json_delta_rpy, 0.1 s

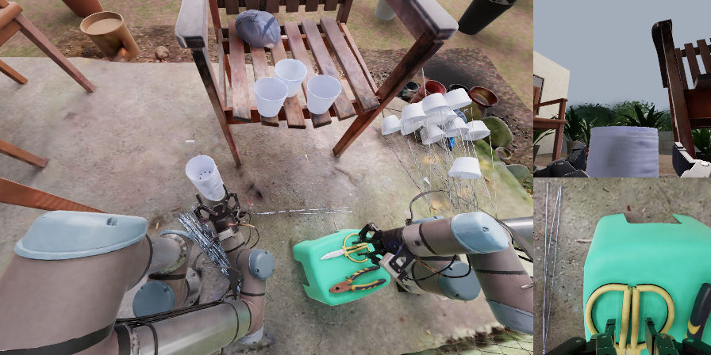R 116 -180 213, -9 36 -93, -97 -23 0, 32. L 336 326 263, 88 35 31, 38 -93 -2, 88. Camera 136 154 844, 38 -4 -93, -5 -100 3

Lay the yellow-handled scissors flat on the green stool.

{"right": {"position": {"x": 0.0, "y": 0.0, "z": 4.8}}}
